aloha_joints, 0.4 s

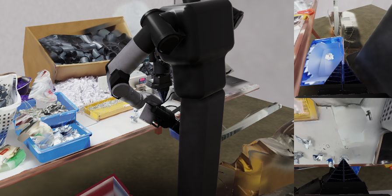R joints -37 -36 49 -112 -46 97 -16, 251 -117 60, 0 2 -100, -15 -99 -2, 0. L joints -43 27 -106 -83 -54 -4 15, 65 -92 -50, -24 -76 -60, -94 34 -6, 4. Camera -890 1245 816, 63 -68 -38, -74 -68 0
[-0.753, 0.476, -1.842, -1.455, -0.951, -0.071, 0.254, 0.04, -0.646, -0.628, 0.863, -1.957, -0.807, 1.695, -0.286, 0.00]

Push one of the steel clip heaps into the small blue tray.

[-0.736, 0.500, -1.824, -1.467, -0.958, -0.086, 0.268, 0.00, -0.668, -0.593, 0.936, -1.770, -0.771, 1.573, -0.342, 0.00]
